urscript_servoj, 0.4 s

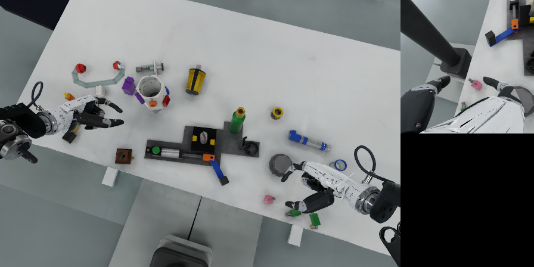R joints 75 -52 -14 84 -50 24 7, 348 -173 132, -48 55 -69, 88 35 -33, 49, tips 0 94 197, -1 171 206, -11 117 143, -31 122 144, -48 129 144. L joints -35 64 -26 -104 15 16 23, 379 261 119, 38 -84 -38, 65 53 -54, 41, tips 26 97 198, 28 166 208, 31 119 145, 50 121 142, 66 128 140. Camera 241 -21 760, 25 12 -96, 36 -93 -2
servoj([1.3096, -0.9004, -0.2454, 1.4612, -0.8641, 0.4141, 0.1208]) # right
rq_move(125) # right
set_thumb([0.000, 0.094, 0.197]) # right
set_index([-0.001, 0.171, 0.206]) # right
set_middle([-0.011, 0.117, 0.143]) # right
set_ring([-0.031, 0.122, 0.144]) # right
set_little([-0.048, 0.129, 0.144]) # right
servoj([-0.6175, 1.1195, -0.4457, -1.8181, 0.2681, 0.2836, 0.4056]) # left
rq_move(145) # left
set_thumb([0.026, 0.097, 0.198]) # left
set_index([0.028, 0.166, 0.208]) # left
set_middle([0.031, 0.119, 0.145]) # left
set_ring([0.050, 0.121, 0.142]) # left
set_little([0.066, 0.128, 0.140]) # left

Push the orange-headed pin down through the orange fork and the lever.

servoj([1.3065, -0.9011, -0.2489, 1.4593, -0.8662, 0.4147, 0.1214]) # right
rq_move(108) # right
set_thumb([0.000, 0.095, 0.197]) # right
servoj([-1.1870, 1.0279, 0.0968, -1.8242, -0.0242, 0.7642, 0.7907]) # left
rq_move(162) # left
set_thumb([0.026, 0.098, 0.198]) # left
set_index([0.028, 0.165, 0.207]) # left
set_ring([0.049, 0.121, 0.142]) # left
